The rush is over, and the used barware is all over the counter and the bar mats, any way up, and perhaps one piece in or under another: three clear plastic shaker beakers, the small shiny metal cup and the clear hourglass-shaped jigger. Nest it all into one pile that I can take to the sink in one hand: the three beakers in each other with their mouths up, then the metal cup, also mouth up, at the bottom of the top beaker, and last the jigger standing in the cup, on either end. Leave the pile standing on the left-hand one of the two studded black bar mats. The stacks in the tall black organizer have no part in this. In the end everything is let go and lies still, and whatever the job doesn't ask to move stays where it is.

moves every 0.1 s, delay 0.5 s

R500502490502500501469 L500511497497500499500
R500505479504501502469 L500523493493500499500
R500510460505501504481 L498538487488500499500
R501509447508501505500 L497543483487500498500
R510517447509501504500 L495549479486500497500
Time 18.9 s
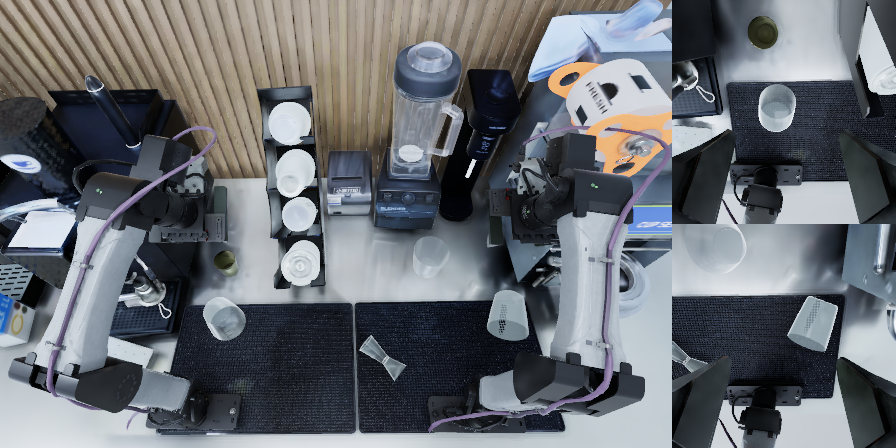C557 R581656343502590543600498499087 L428653344500588548600500500087

R518526453509500503500 L495551477486500497500
R529537467509501501500 L494550477486500497500
R537543479511501498500 L495548479486500497500
R536545491517499495500 L495541481488501498500
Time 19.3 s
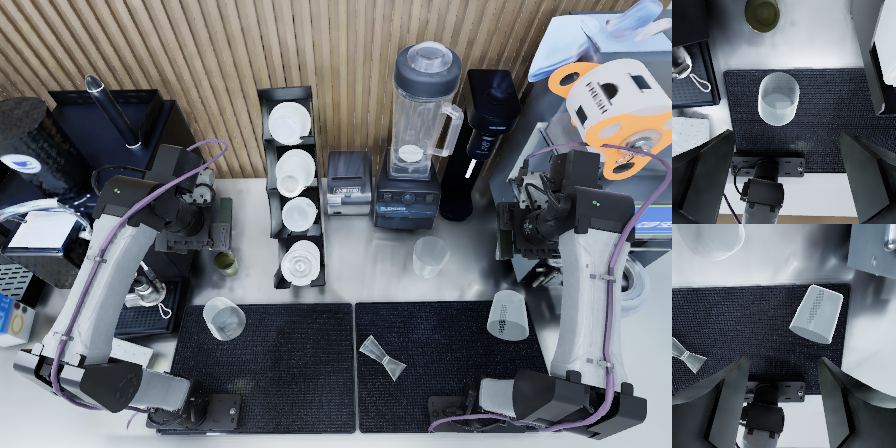C557 R582660335501590543600500496057 L427664341498593537600502501087

R534544498523497492500 L496536482488501498500
R525542503527495489500 L496529483489501499500
R519541505530494488500 L496524483488501499500
R513540506530493487500 L497515487491501499500
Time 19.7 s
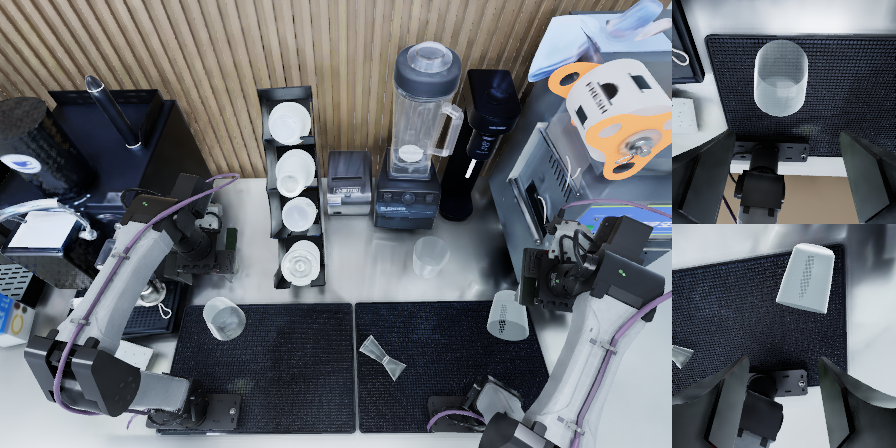C557 R591670318504588547599504485057 L424683333498599516600502503087

R510539506529493487500 L499507491494501499500
R508535506526493488500 L500502494496501499500
R506532504523494490500 L500501494497501499500
R500527503518496495500 L500501493497501499500
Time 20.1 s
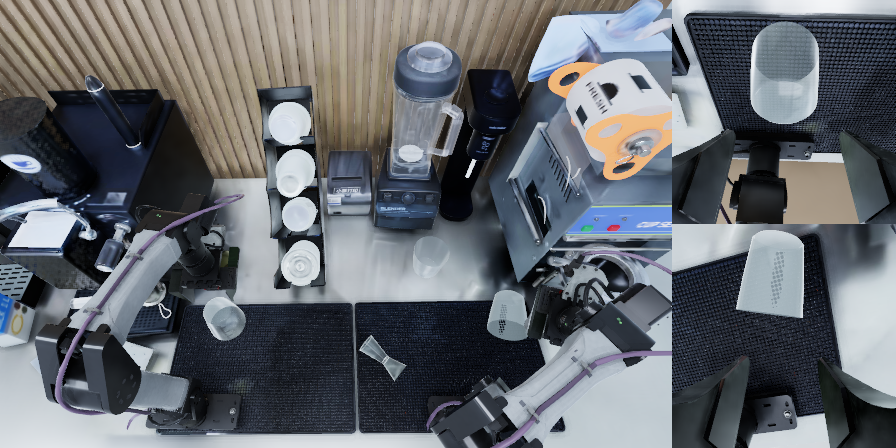C557 R601690311509580559597506477057 L423695328498600505600502504087

R494525501514499501500 L500501493496501499500
R493513503510498501500 L500500493497501499500
R496503505508497499500 L500500494497501499500
R498496507507497497500 L499500494497501500500
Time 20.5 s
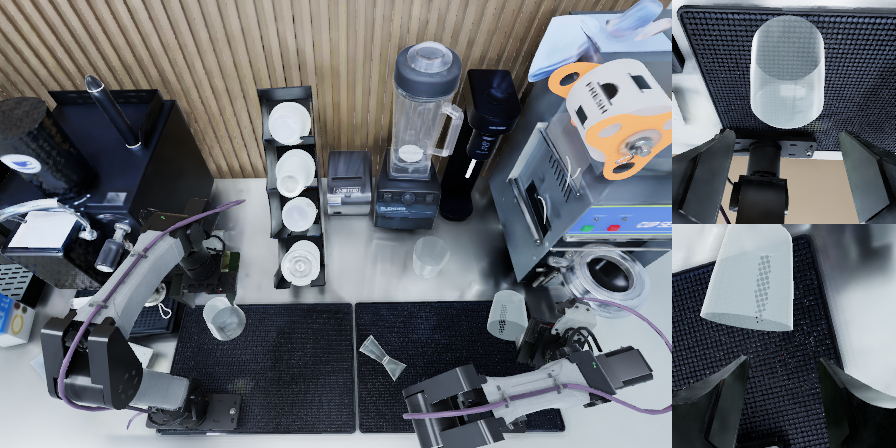C557 R603706308513567573597508476057 L422697327498600502600502505087

R497495506506497498500 L499500494
R495497505505498500500 L499500495
R494497505505498501500 L499500496
R494498504504499501500 L500500497
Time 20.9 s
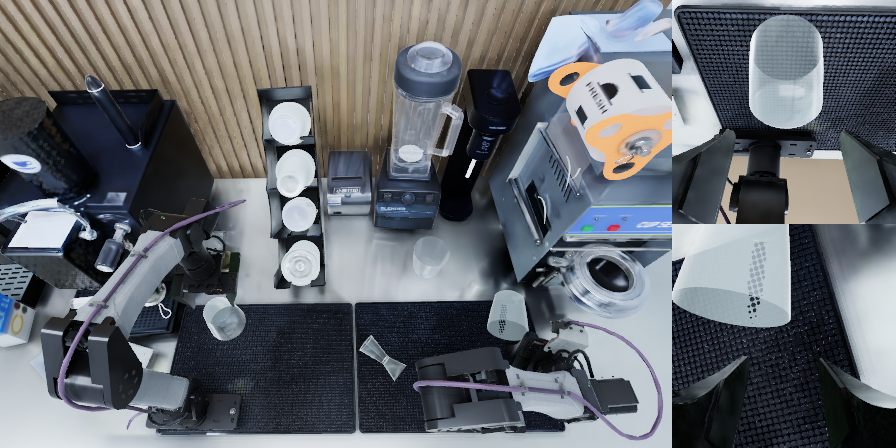C557 R602717306513559580596512475057 L422697327499600501600501504087

R495499503503499501500
R497499501
R498499500
hold
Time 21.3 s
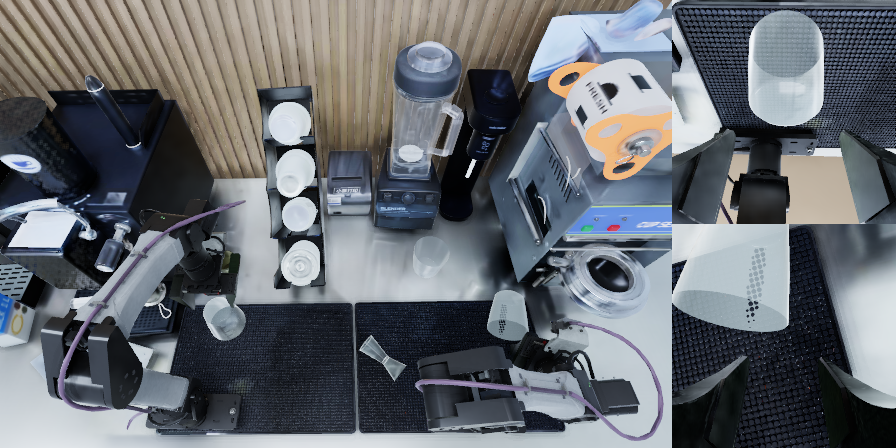C557 R603716307514556581597510477057 L422697326499600500600501503087

hold
hold
R505501503500502500500 L501507504502500500500
R512502505500503497500 L501513508504500499500
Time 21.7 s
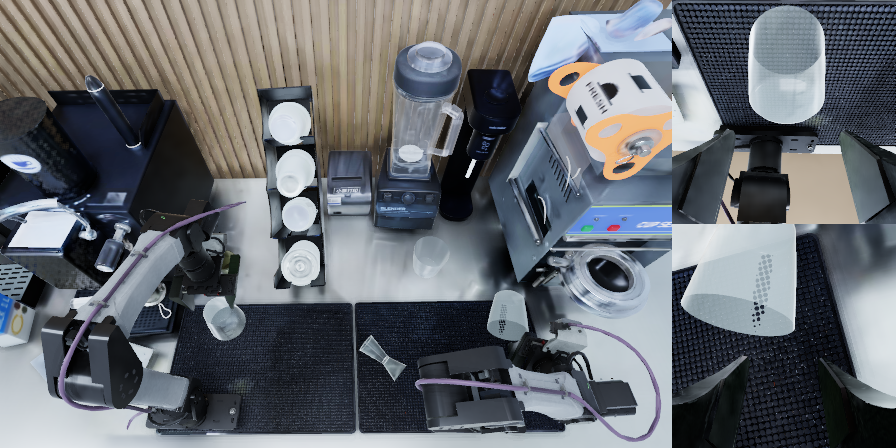C557 R602716308513553584597511478057 L422697325499600499600501503087

R513504508500503497500 L501518509505500499500
R513504509500503496500 L502518513506500499500
R513505508499504497500 L502518514507500499500
R514505507499504497500 L502518514507500499500
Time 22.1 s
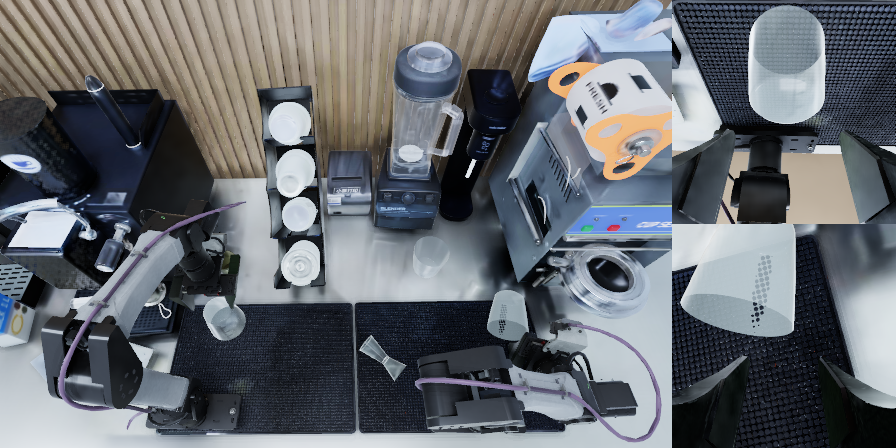C557 R602716308513553584597510479057 L422697325499600498600501503087

R514506507498504497500 L502519513506500499500
R514506507498504497500 L502518513506500499500
R513507508498504497500 L501517510504500499500
R514506507498504496500 L500516505502500500500
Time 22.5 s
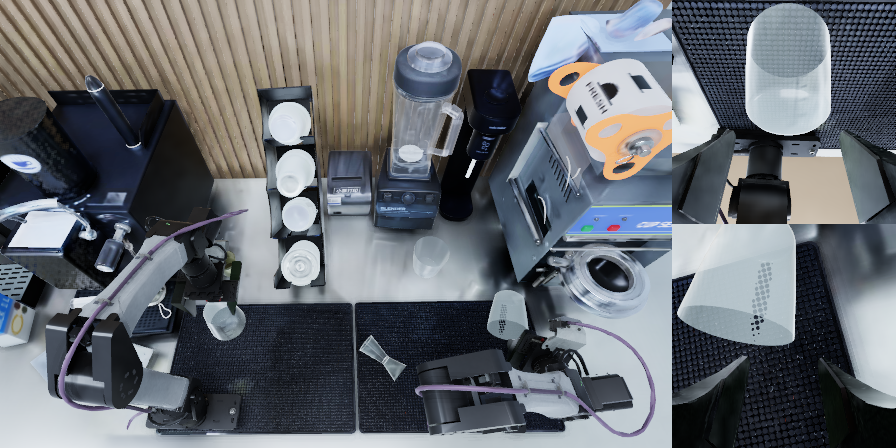C557 R602717311513551585597512478057 L422703323499600497600501503087

R514506507498504496500 L501510506
R514505508498505496500 L501505508503500499500
R514505508498504496500 L501502511505500499500
R513505508498504497500 L501501510505500499500
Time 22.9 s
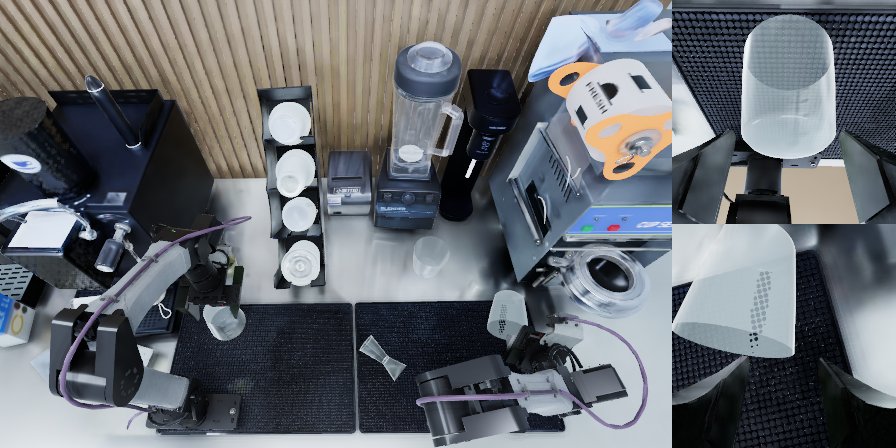C557 R603718313513550585597511478057 L422708323499600497600501503087

R512505507498504497500 L501501510504500499500
R510505506498504497500 L501501509504500499500
R508505503498504498460 L501501508504500499500
R509503501498504498460 L501500506
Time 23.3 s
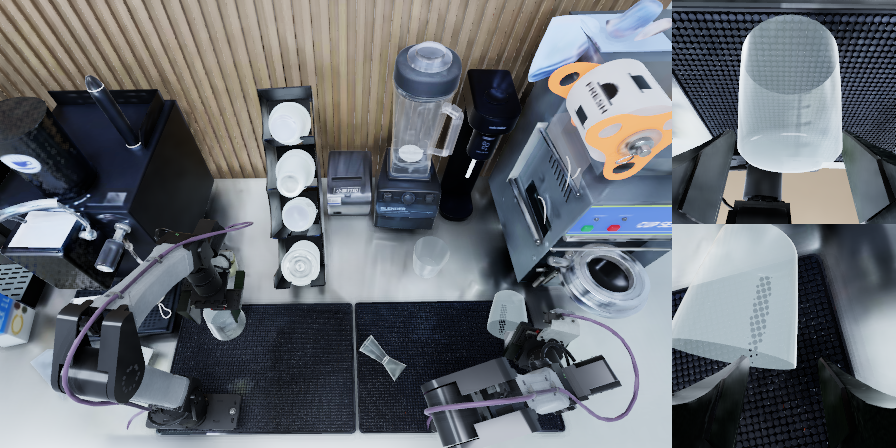C557 R603720316512551585597512479057 L422711322499600495600502503087

R508503500498503498460 L500500504
R506503499498503498481
R508504498497503497485
R509505497495503496487
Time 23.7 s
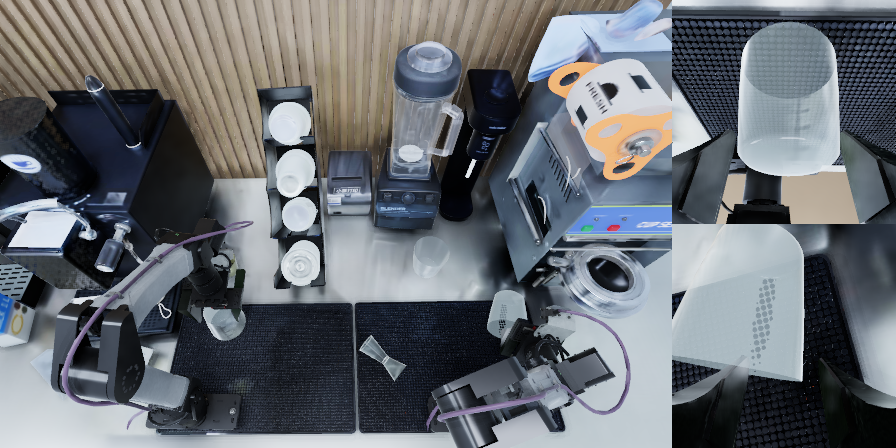C557 R602722318511552585597514479049 L422712323499600497600501503087

R508507496495503497487
R508507495495503497487
R509506496495503496490
R510505496495503495490
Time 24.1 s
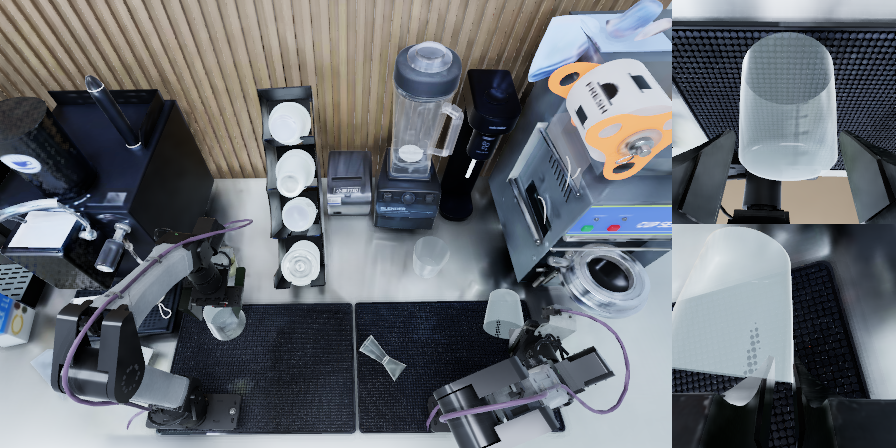C557 R602721319510550586597516479014 L422712325499600499600501503087

R502503494493503500490
R495502491492503504490
R488493490489503509490
R481486490487503513490
R467476496483503520490
R456469501480504526490
R447466509479503529490
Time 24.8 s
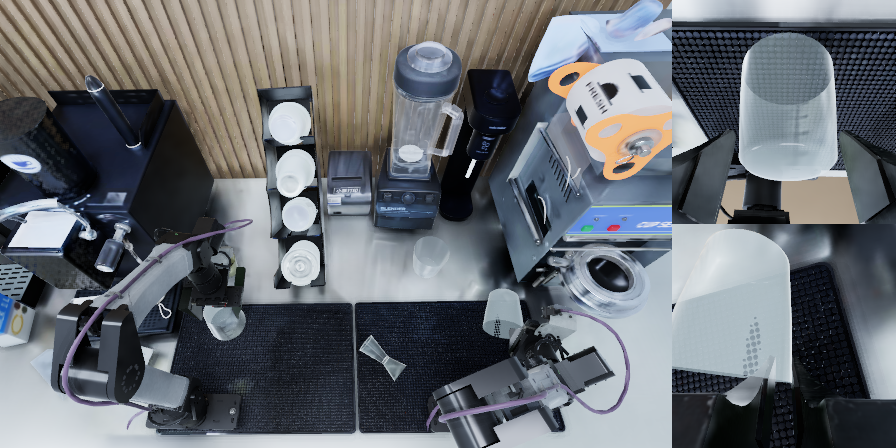C557 R602721319510549586597516480013 L422712325500600499600501503087

R445466512478504530490
R443467512477505529490
R443466512476506527490
R440469507474507524490
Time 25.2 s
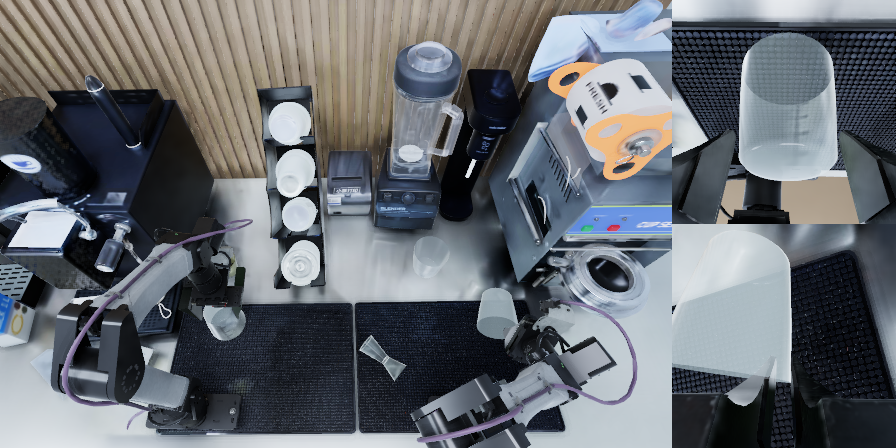C557 R597717318505557582595522479012 L422712325500600499600501503087

R438469505472507521490
R436470500471507517490
R436469499471507514490
R434472496471508511490
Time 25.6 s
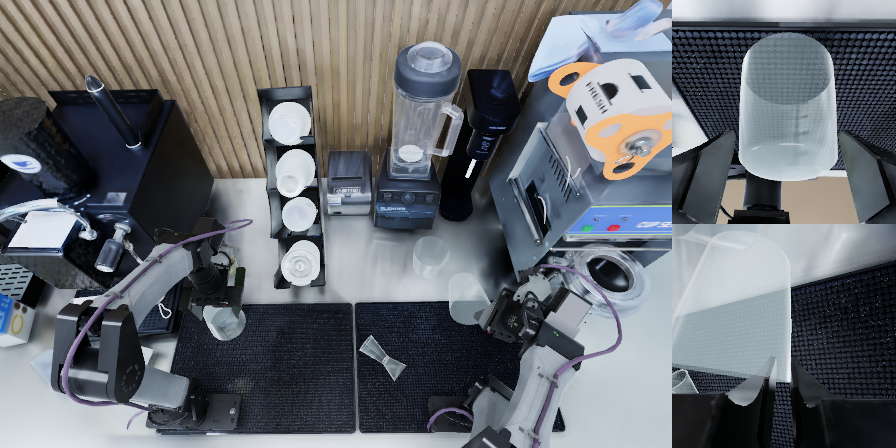C557 R576705323480569570589543484012 L422712325500600499600501503087

R432474495471509509490
R430481492471510505490
R429485491471512502490
R430496487470513497490
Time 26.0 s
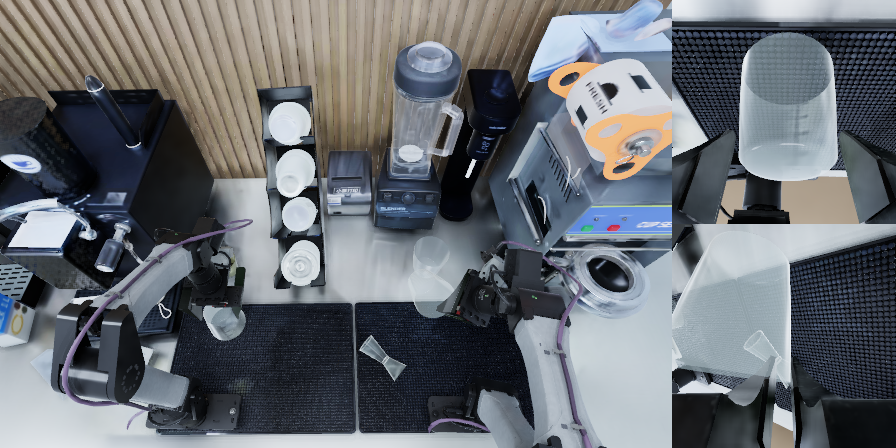C557 R553696324457578546578557476012 L422712325500600499600501503087

R430503485471515492490
R434514481472515487490
R437520479474514484490
R445524484480512486490
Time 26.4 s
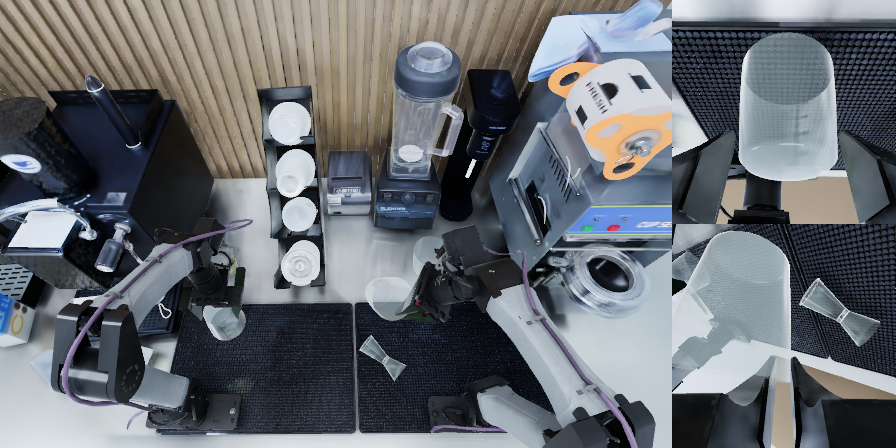C557 R525688317446583515574555461012 L422712325500600499600501503087

R450525489485509489490
R469525497493507493490
R482525503499504496490
R489515507503503500490
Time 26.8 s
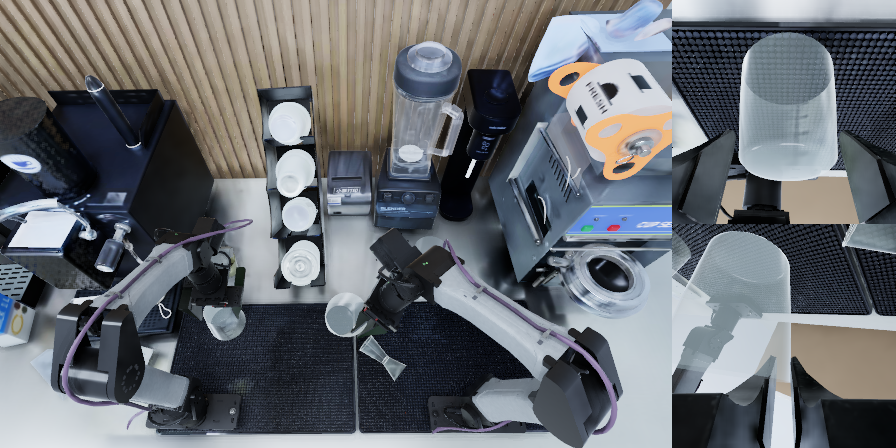C557 R502691307453587487576533445012 L422712325500600499600501503087

R493511506503502500490
R494508506502502499490
R495507505502502499490
R495507505502502499490
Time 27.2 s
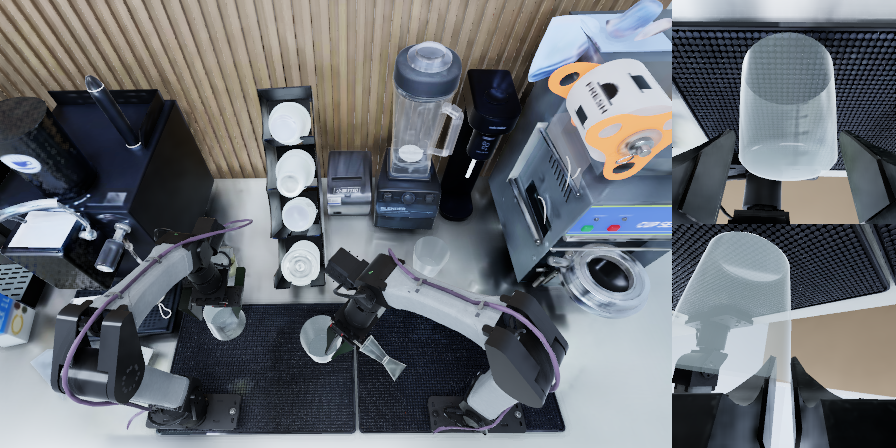C557 R491700299465589472577511438012 L422712325500600499600500503087

R495507505502502499490
R496506504502502499490
R498505503
R499503502
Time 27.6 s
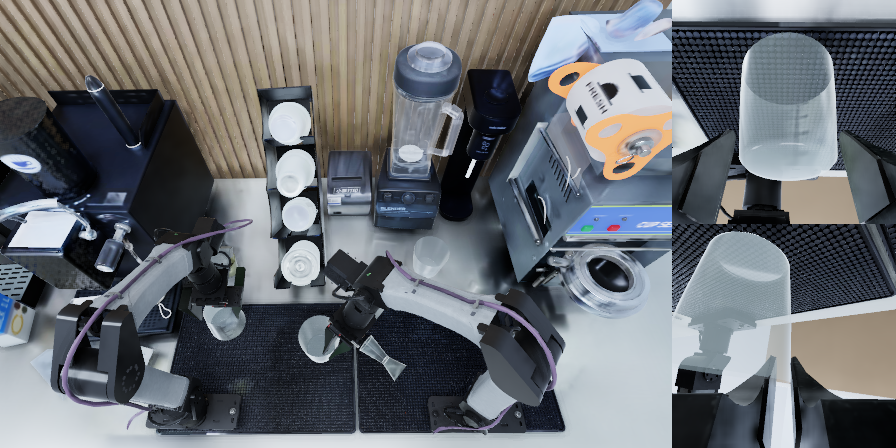C557 R490702300464589472577511437012 L422712325500600499600500503087

R500502502
R501502501
hold
hold
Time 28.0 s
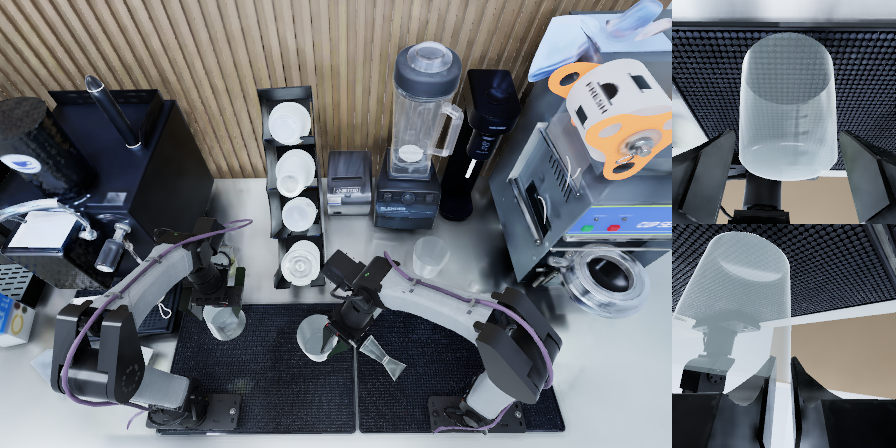C557 R489703301463589473576512436012 L422712325500600499600500503087

hold
hold
R506503501500499498490
R511507504501499496490
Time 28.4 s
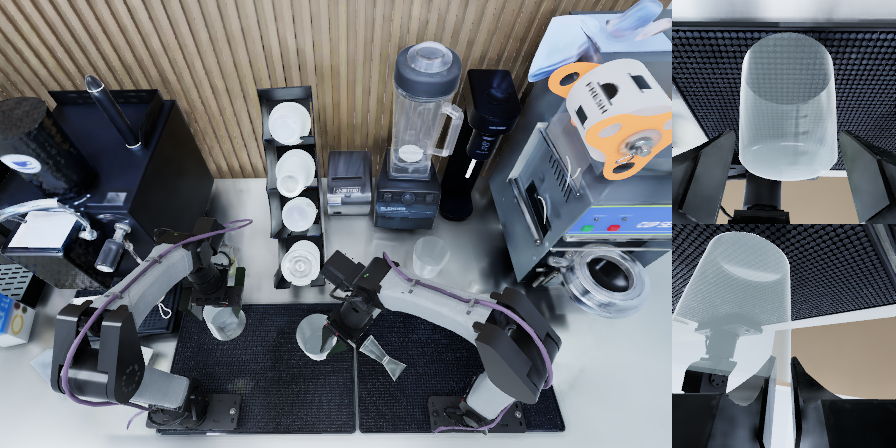C557 R489703301464590475575512435012 L422712325500600499600500503087

R508511507502500498490
R503513507503499500490
R501512506
R500510506502500501490
R501505505
R502502504500500500490
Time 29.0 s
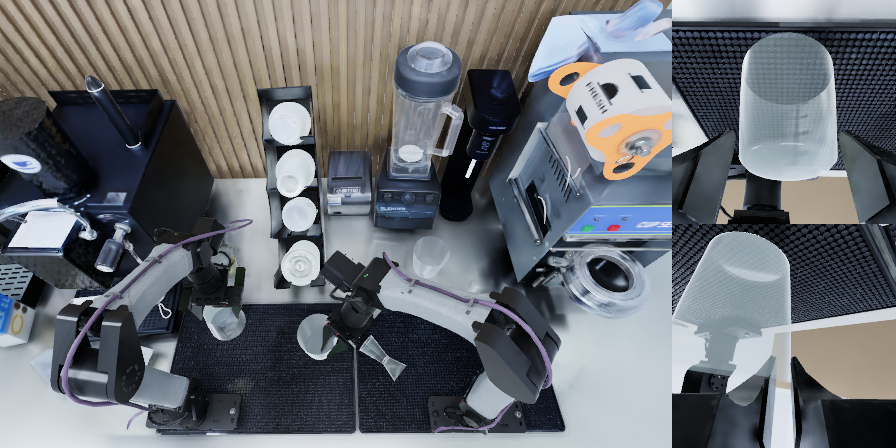C557 R489704301465590475576512436012 L422712325500600499600500503087

R502500504
R502500504
R501500504501500501523
R501500505501500501523
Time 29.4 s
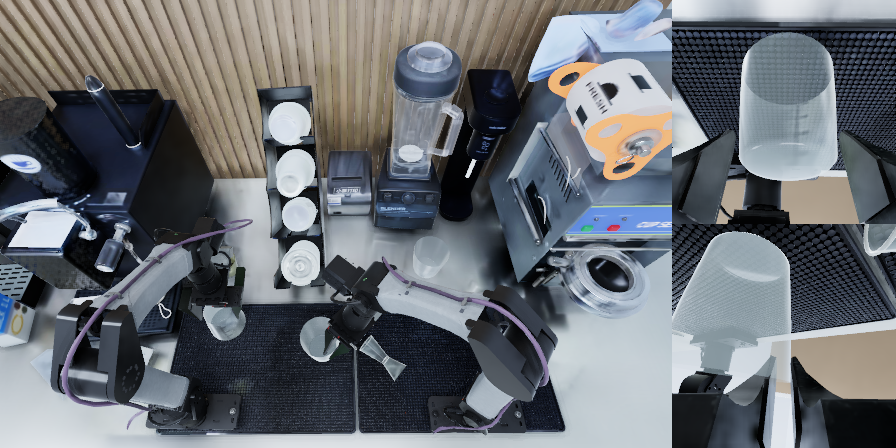C557 R490708301467591476576511436012 L422712325500600499600500503087

R501500504501500501520
R501500502
R508490496497499497500
R516480491494498494500
R519461493494498496500
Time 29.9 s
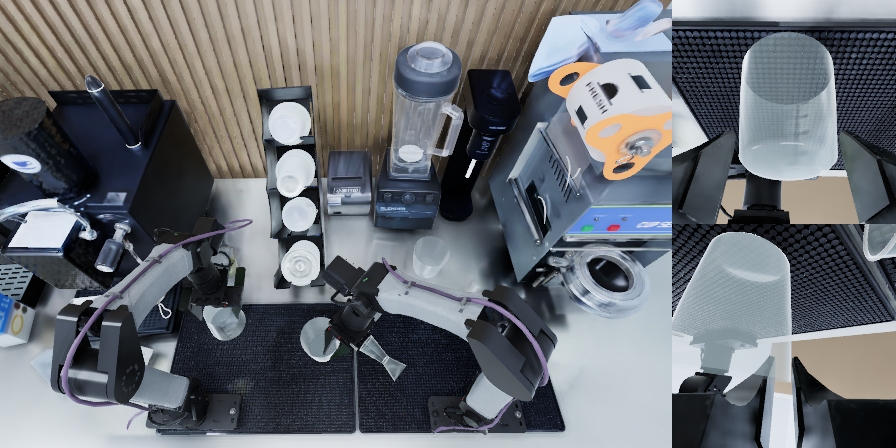C557 R490709301467591476576511436014 L422712325500600499600501503087

R519444496496498498500
R526431505501498512500
R533422510505497525500
R543421512506498532519
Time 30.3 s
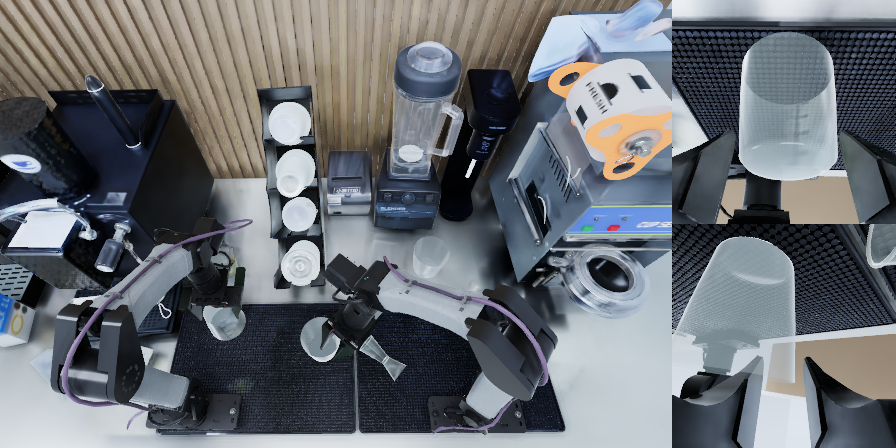C557 R490709303466591477576512436033 L422712325500600499600501503087

R545425509506497535519
R543432504504496533512
R540434502504497532500
R533438503505497529500
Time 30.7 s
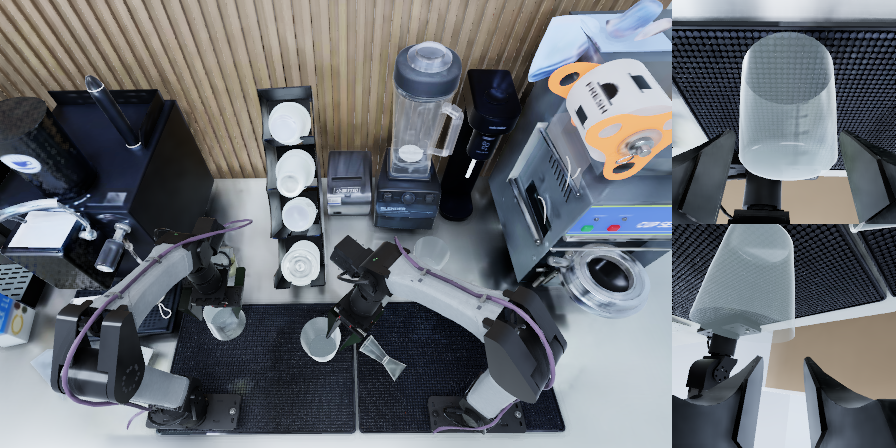C557 R494699306467591476576511436033 L422712325500600499600501503087

R527440504507498527500
R519452504507499521500
R514464507506500515500
R505476501503499510500
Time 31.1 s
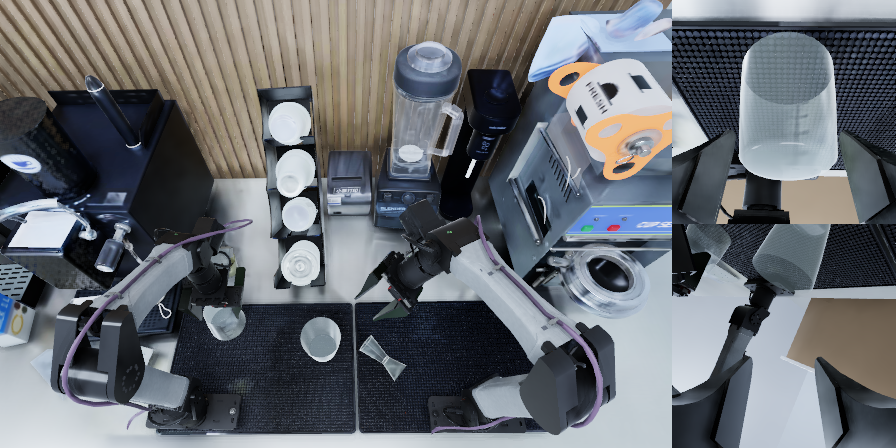C557 R512677318437576487562540433052 L422712325500600499600501503087

R500481496501498508500
R496484492499498506500 L500500500500500500472
R496485492498499506500 L500500500500500500472
R497485493498499505500 L500500500500500500482
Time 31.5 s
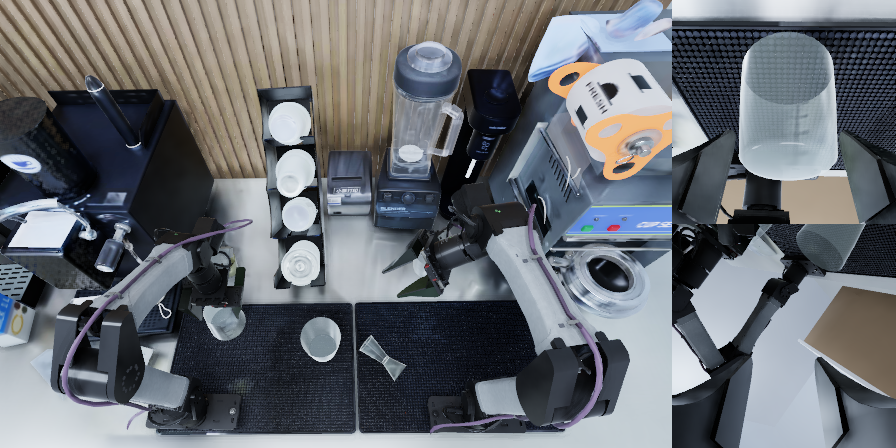C557 R522665325423564495551557435052 L422712324500600499600501503087

R497485493498499505500 L500500501500500500486
R497487495499499504500 L498488494497500501486
R498492496 L497477487494500501486
R499496497 L512464485499499494490
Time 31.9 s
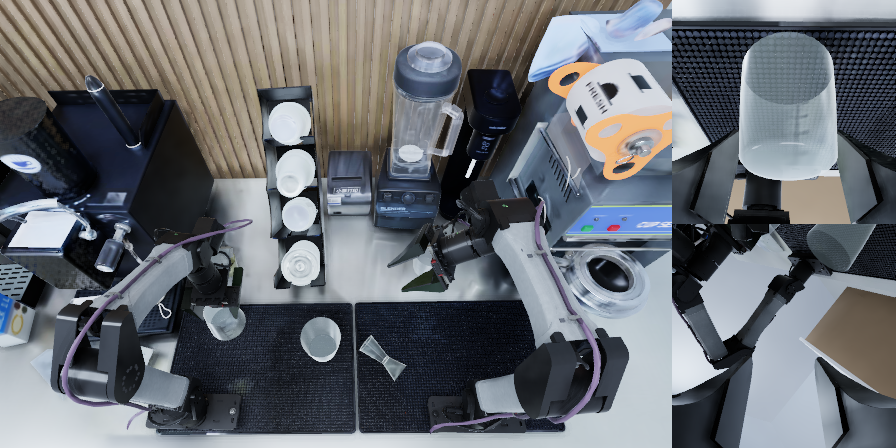C557 R524663327420560497548561437052 L422712324500600499600500503075

R500498498 L527455489506498486490
L546452485513497477490
L560452480515495470490
L566455478516495467490
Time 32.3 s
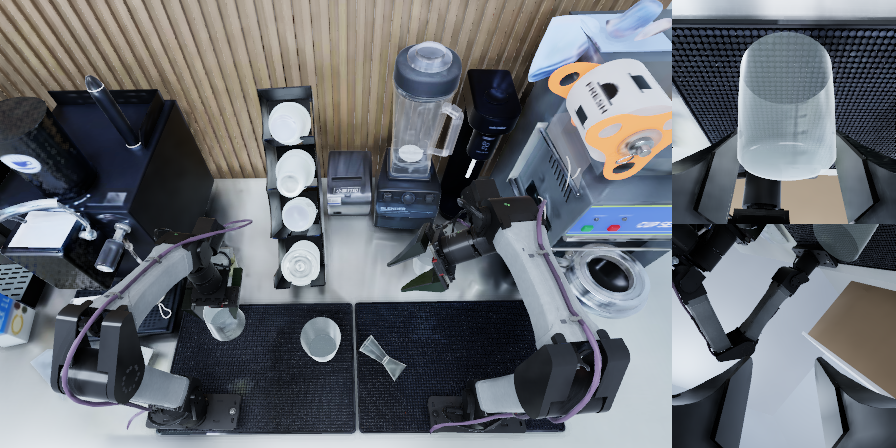C557 R523660325418557496546562437052 L422711323500600497600500503073

L567459477516493466490
L570459482515493464490
L575454491516492461490
L580445505518491458490
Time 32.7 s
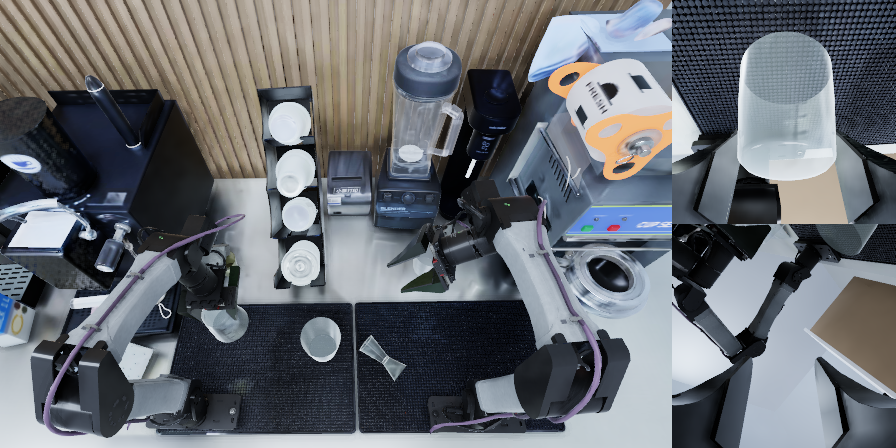C557 R523659325417556495546562436052 L429699319511599506599488503073

L583438514519490457490
L583433521519491456490
L580428527519491455490
L569432530519491456490
